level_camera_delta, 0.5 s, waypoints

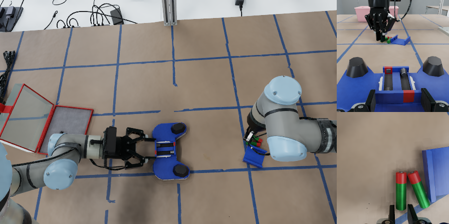R 244 802 276, 0 100 0, -54 0 -84, 20. L -95 773 215, 95 31 3, 4 0 -100, 62. Camera 823, -5 91 42, 100 6 0

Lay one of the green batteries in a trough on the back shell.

R527503482500500500499 L500500500500500500460
